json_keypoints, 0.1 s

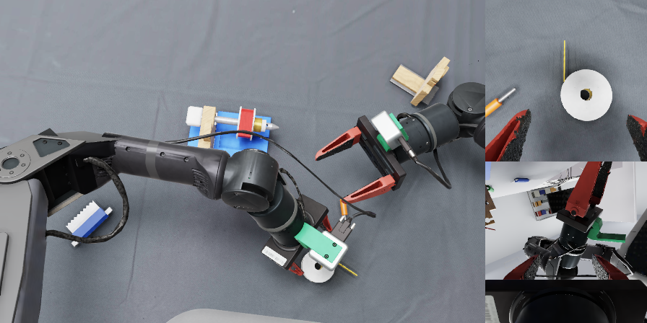R 367 -78 168, -52 85 5, -82 -52 24, 72. L 270 -62 66, -28 -46 -84, -86 51 0, 72. Camera 206 41 921, 22 2 -97, 9 -100 0
{"right": {"points": [429.5, -180.6, 161.4, 404.8, -54.6, 156.9, 329.5, -101.9, 178.6]}, "left": {"points": [303.0, -6.4, 166.8, 230.4, -38.0, 65.6, 309.4, -85.3, 65.5]}}

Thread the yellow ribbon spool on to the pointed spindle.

{"right": {"points": [429.5, -180.6, 161.4, 405.0, -54.5, 156.9, 329.2, -102.0, 178.7]}, "left": {"points": [297.7, -8.3, 163.3, 224.0, -41.6, 63.3, 303.2, -89.0, 63.3]}}
